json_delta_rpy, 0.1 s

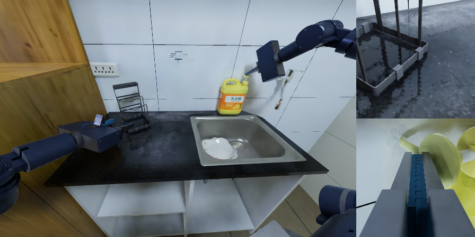R 650 -664 434, 82 -6 -57, -57 3 -82, 0. L 601 28 299, 72 -64 -27, -67 -75 1, 92. Base. Head -23 31. Camera 143 -29 572, 79 -33 -52, -38 -92 1

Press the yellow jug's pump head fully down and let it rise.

{"right": {"position": {"x": 0.3, "y": -0.2, "z": -1.3}, "rotation": {"roll": -0.1, "pitch": -0.3, "yaw": 0.1}}}
